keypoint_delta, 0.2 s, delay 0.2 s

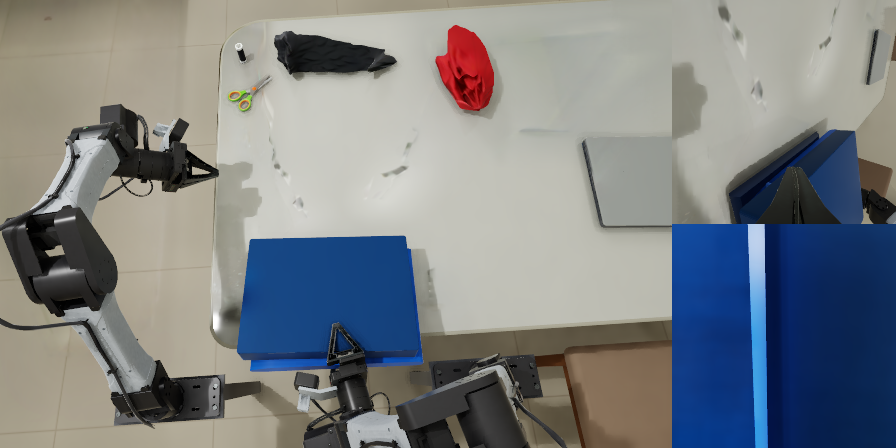R -10 852 64, -26 28 92, -1 -96 29, 91. L -272 783 396, 81 57 15, 57 -82 4, 0. Camera 952, -2 94 34, 100 2 0

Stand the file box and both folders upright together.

R482398558502522453506625472 L500500500
